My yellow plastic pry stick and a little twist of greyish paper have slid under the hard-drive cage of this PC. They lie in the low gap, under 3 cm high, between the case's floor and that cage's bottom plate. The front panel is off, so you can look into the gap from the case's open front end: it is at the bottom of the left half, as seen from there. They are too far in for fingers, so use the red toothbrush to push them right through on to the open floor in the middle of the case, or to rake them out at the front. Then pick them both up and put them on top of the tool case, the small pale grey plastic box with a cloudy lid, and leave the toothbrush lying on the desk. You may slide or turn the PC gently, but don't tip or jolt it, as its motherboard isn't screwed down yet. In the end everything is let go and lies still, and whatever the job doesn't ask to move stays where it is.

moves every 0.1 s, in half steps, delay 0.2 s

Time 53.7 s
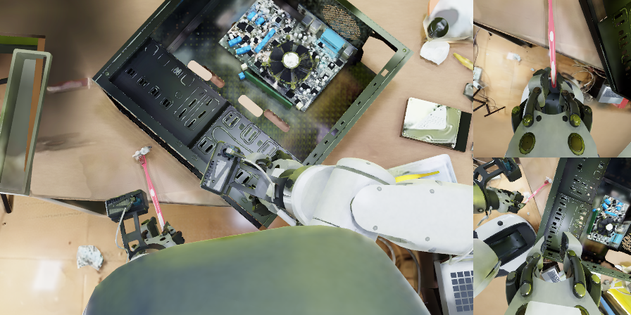C580 R502719282452584526538493592027e609672252 L462771265497588547595488529009e438695163

L447496536501510510492
L443502534499514510492
L437502533499512510492
L439502535501512510492
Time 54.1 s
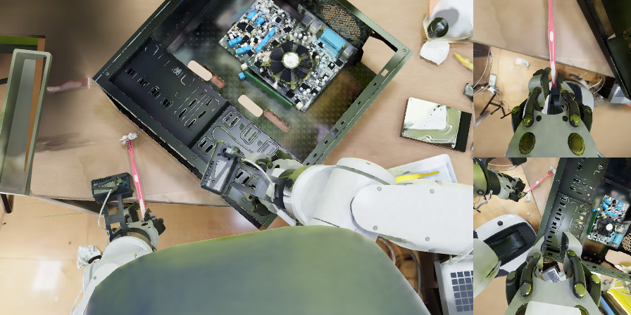C580 R502719282452584526538493592027e609672252 L452770272495588547598495521009e431697169

L437504537501512508492
L431504539499512508492
L454502526500508506492
L456502527502508506492
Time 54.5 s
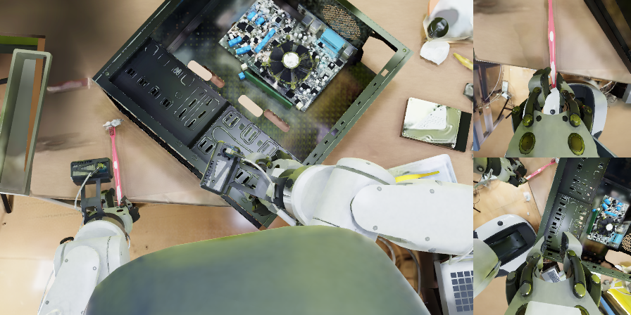C580 R501719282452584526538493592027e609672252 L440770278494588547599500512009e424697174

L451508530500512506492e482500523
L439506535499510508492
L458502525500506506492
L468504518502506504492
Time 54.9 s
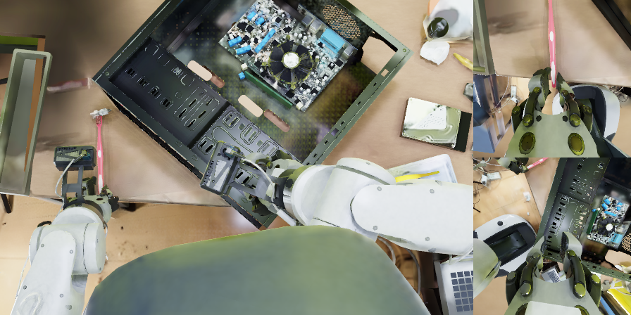C580 R501719282452584526538493592027e609672252 L430771284494588548600504504009e419697178

L473508516502506504492
L469508516500504504492
L477506514500504502492
L481506513
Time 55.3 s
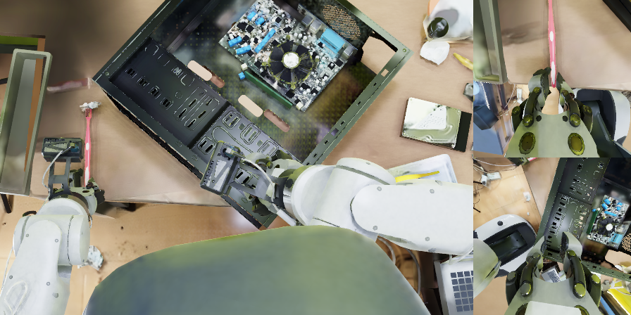C580 R501719282452584526538493592027e609672252 L424773287493587548600507500009e417696182

L485508509500504502492
L487506507
Re502492506 L487506507
Re502490506 L492506505502502502492
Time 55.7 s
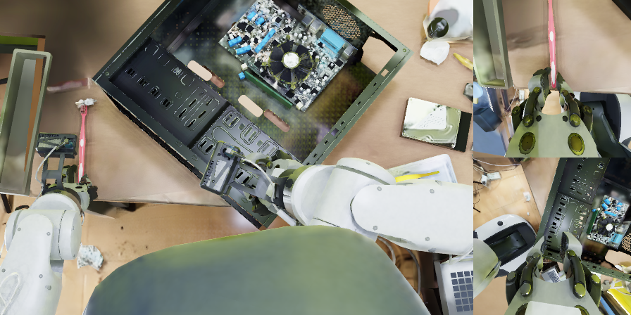C580 R501719282452584526538493592027e609672253 L420774289494587548600508498009e415696184

L494506505
L496508502
L500506502
hold
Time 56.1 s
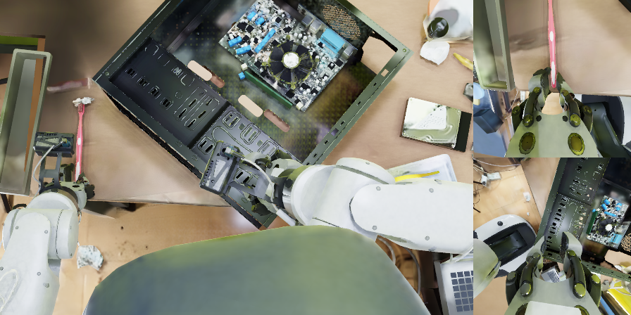C580 R501718282452584526538492592027e609671253 L419775290493587549600509498009e415696184

hold
hold
hold
hold
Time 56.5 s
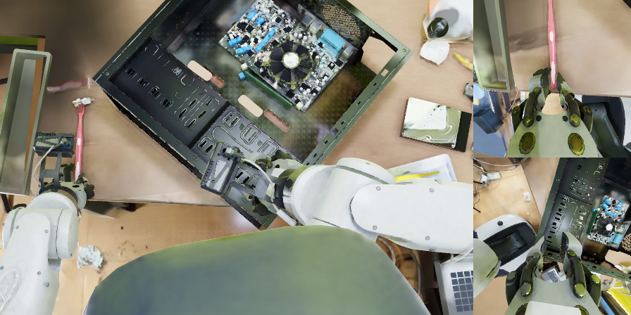C580 R501719282452584526538493592027e609671253 L419776290493587549600509498009e415696185

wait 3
R498500500500500500514 L498500496500502498492
R500500500500500500514 L498500494500504498492
R500500500500498500510 L493500485498506498492
L493498481498510498492
R470500502500502500500 L490498479498512498492
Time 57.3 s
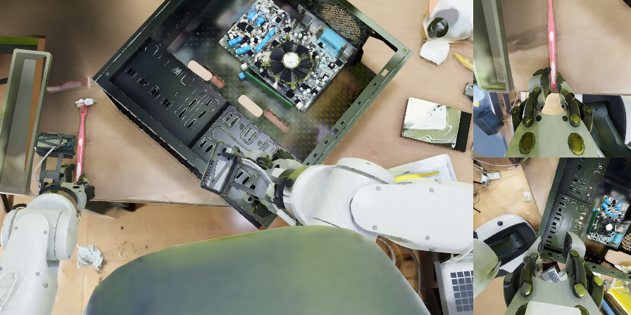C580 R501719282452584526538493592040e609671254 L419776290495587549600508495009e414696184

R440500503500506500500 L490498477498512496492
R430496496 L490496479500510498492
R426496496500502502500 L492496479500512498492
R424498500500506502500 L494498475498516496492
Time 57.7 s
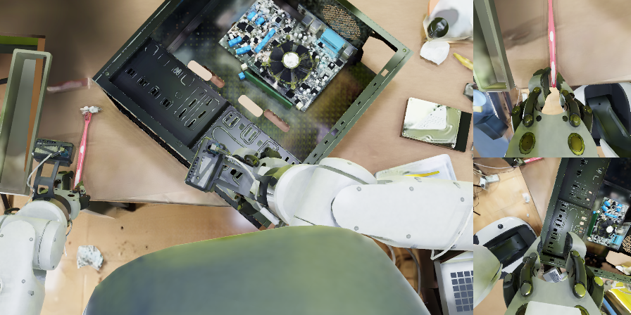C580 R495719283453584528540492591041e602674257 L418776286502587549599506486009e410693182

R428496496 L490498477498514498492
R430496494500502502500 L490498477498514498492
R426496498500504500500e425496534 L494498475498516498492
R430496496500502500500e429490534 L492498479498514500492
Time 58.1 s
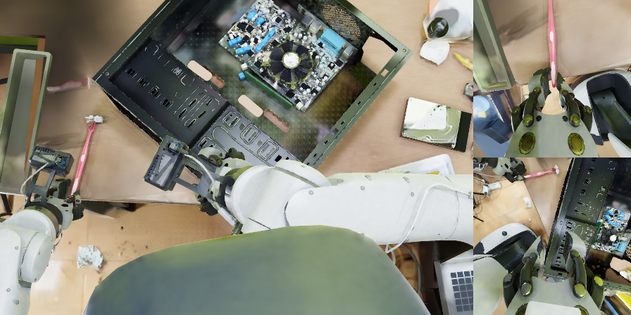C580 R482719283454584529544493590041e589678263 L417775282509588547597504475009e406691179

R430496500502502500500 L494498479500516500492
R426498500500504502500 L496498478500518498492
R434498497500504502500 L496500478498516500492
R438514499500504500500e437494511 L496500478500518500492
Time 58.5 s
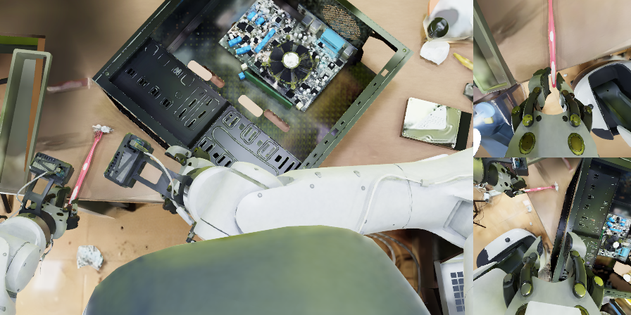C580 R469719284455584531547493588041e575678268 L417775278515588546593503463009e402687177

R438530503498506500500e435498505 L500502476500524500492
R453550508498506498500 L498504474498524502492
R469564508498504498500 L498502478498520502492
R484558501 L497502486500514500492
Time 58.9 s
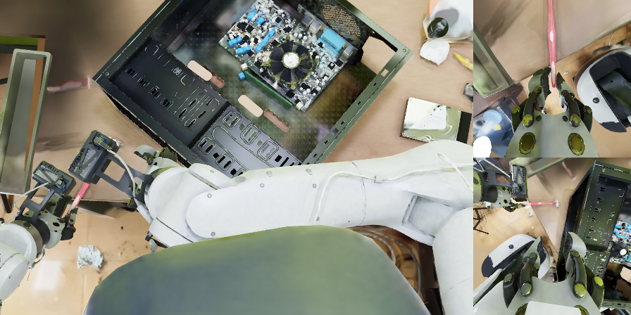C580 R457722285456584533552493585041e563678269 L417775273523588543586502450009e398684177

R488558501496504498500 L499504486500514500492
R486564505498506500500 L501504484500516502492
R488562503 L501502488500512502492
R488562501496502498500 L501500492500512500492
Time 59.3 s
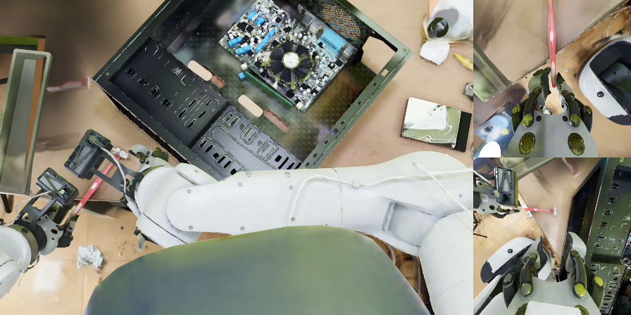C580 R454734288458584534555493583041e559682266 L418775270528588540580502440009e396682177

R486568505496504498500 L503500492500512500492
R490560501496504498500e478526470 L500500494500510502492
R488562499496504498500e476526468 L502502494500510500492
R486560503496504500500 L502500496500508500492
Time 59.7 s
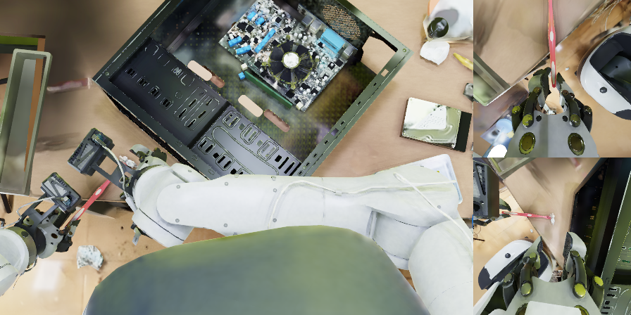C580 R452746290460585535557493582041e555686262 L418775269531588537574503433009e394680177

R488558503496504500500 L498502496500506502492
R492534499
R492528497 L500500498
R490528499498502500500
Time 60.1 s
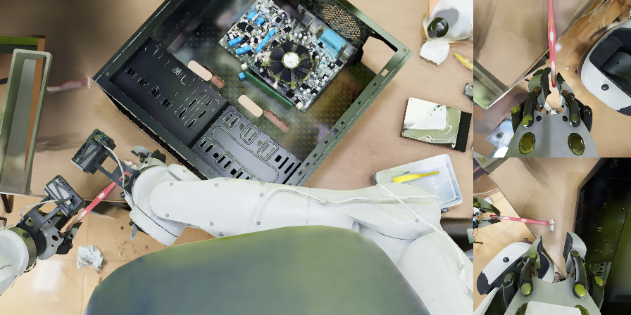C580 R450757292462586535560494580041e551689257 L419776268532588536571503429009e393680178

R492530497
R490522495 L500500498500502500492
R492518495
R494516498498502500500
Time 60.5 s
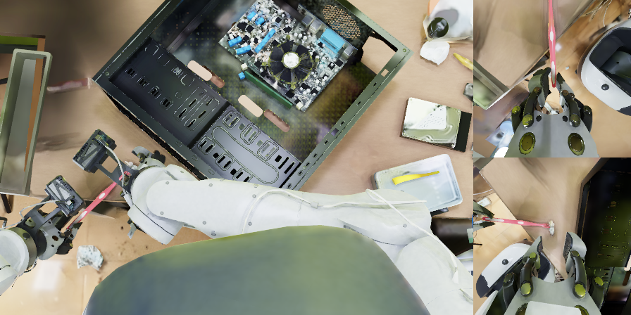C580 R449762293463586535561494579041e548690256 L419776268533588536570503429009e393680178

R494514498
R492514495
R492514495
R494512496
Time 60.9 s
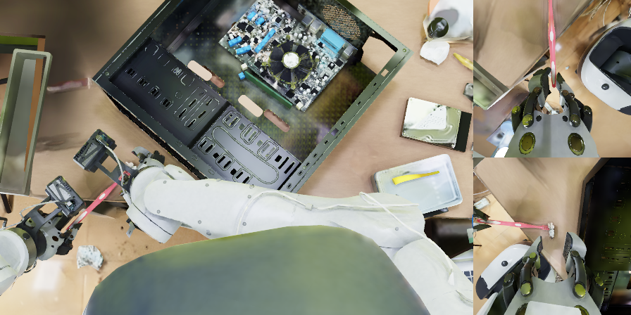C580 R448765293463586536562494578041e546691254 L419776268533588535570503428009e393680178

R496506496
R496502494
R496500494
R496500494
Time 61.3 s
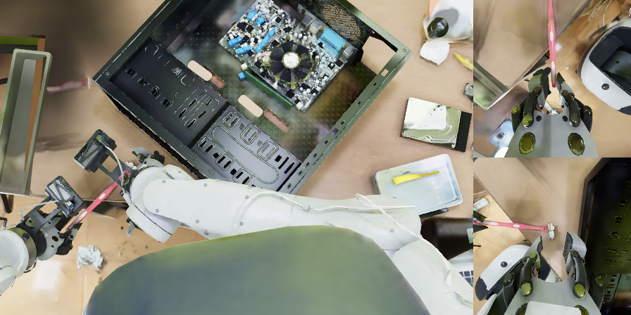C580 R448767293464586536562494578041e545691254 L419776268533588535570503428009e393680178

R496500494
R496500496
R496498498
hold
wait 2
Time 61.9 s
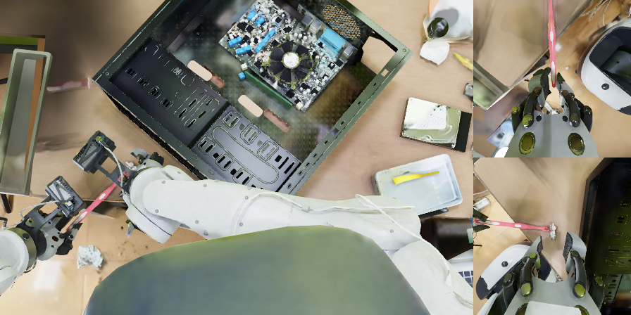C580 R448767293463586535562494579041e545691254 L419776268533588535570503428009e393680178

R500514500
R498524500
R502530500
R502522500
R502518500
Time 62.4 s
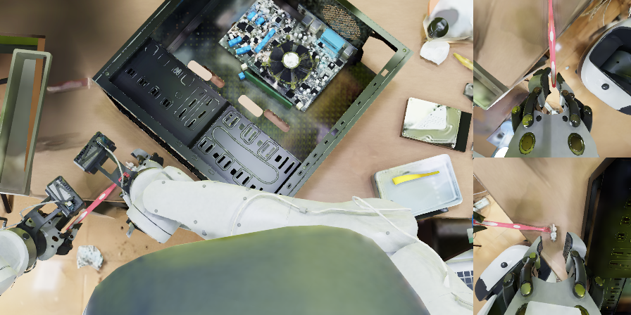C580 R447770293463586535561495579041e544691253 L419776268533588535570503428009e393680178

R500516500
R500516500
R502516500
R502516500
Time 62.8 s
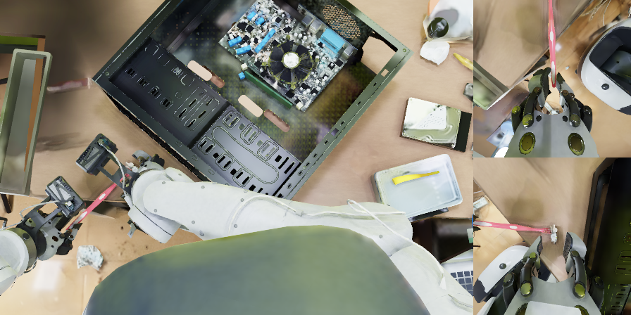C580 R447773293463586535561495579041e543692251 L419776268533588535570503428009e393680178

R502510500
R500504500
hold
hold
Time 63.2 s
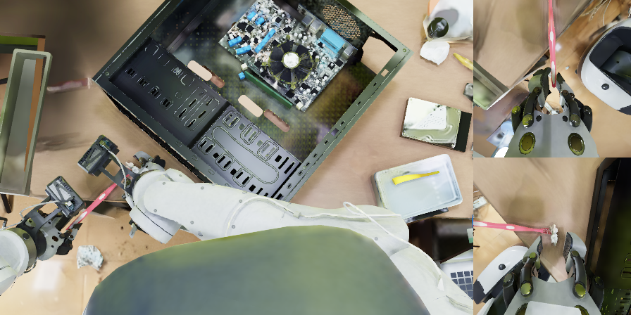C580 R447775293463586535561495579041e542692251 L419776268533588535570503428009e393680178

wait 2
R502502502498500500494
R502502500498500500494
R502500502500502500488
R500498502500500500488
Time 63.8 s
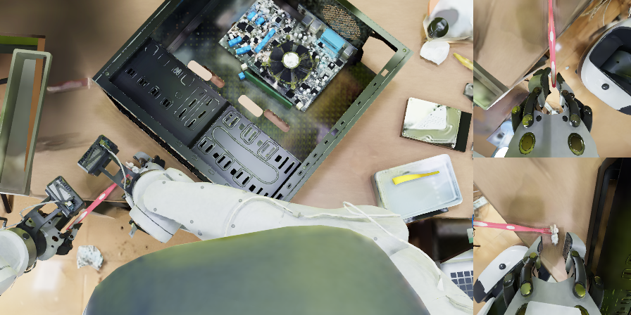C580 R447775293463586534561495579039e542692251 L419776268533588535570503428009e393680178

R500500500500500500488
R500500500500500500488
R500500500500500500488
R500500500500500500488
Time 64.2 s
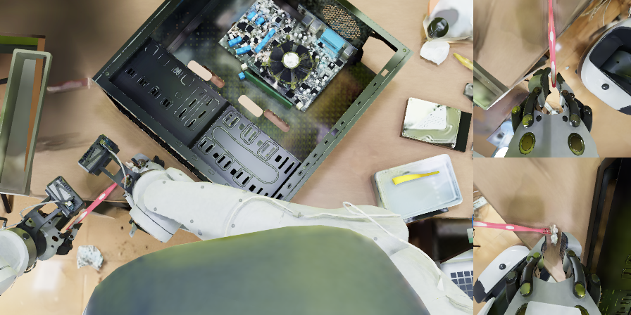C580 R447776293463586534562495579023e542692251 L419776268533588535570503428009e393680178

R500500500500500500491
R500500500500500500493
R500500500500500500494
R500500500500500500494
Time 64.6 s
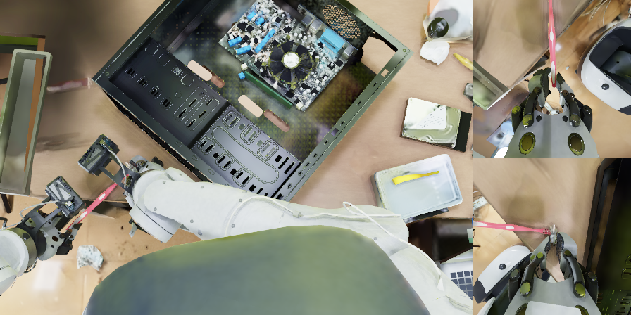C580 R447776293463586534562495579010e542692251 L419776268533588535570503428009e393680178

R500500500500500500495
R500500500500500500504
R500478500
R500458500
R500446506
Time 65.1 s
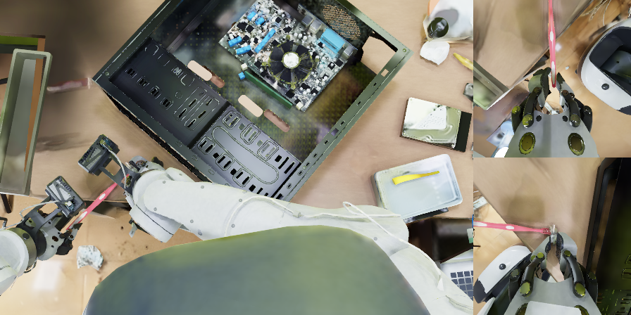C580 R447775293463587534562495579009e542692251 L419776268533588535570503428009e393680178

R503446508
R502468506
R502488506
R506500504
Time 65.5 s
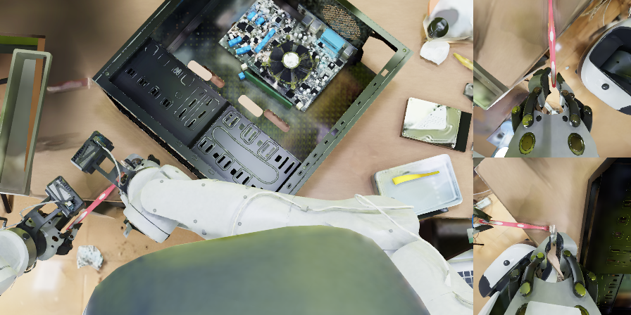C580 R447766292463587534561496579009e545691254 L419776268533588535570503428009e393680178

R504502504
R504502504
R504500504
hold
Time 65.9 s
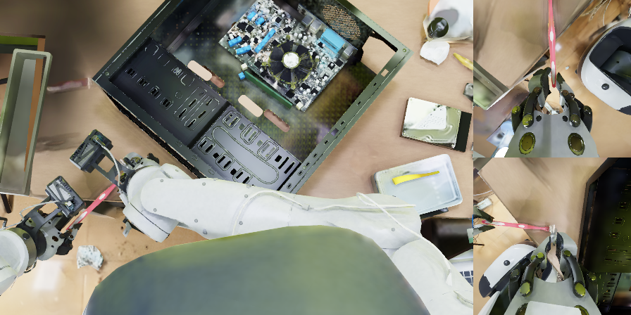C580 R447765293463586534561495579009e545691254 L419776268533588535570503428009e393680178

hold
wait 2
R506472495502498500500
R511442489502494500500
R511426489504492502500
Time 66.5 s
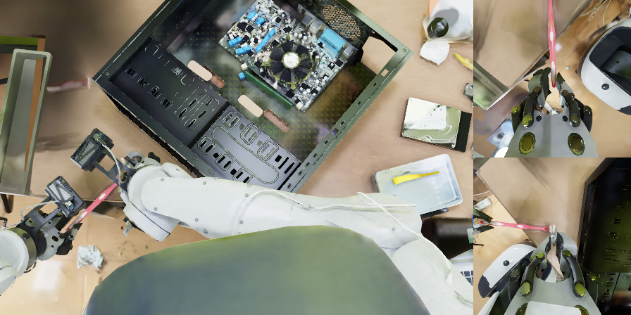C580 R448764293463586534562495579009e546690255 L419776268533588535570503428009e393680178

R508448495504494502500
R511450493502494502500
R515438489502492500500
R513426491504492502500
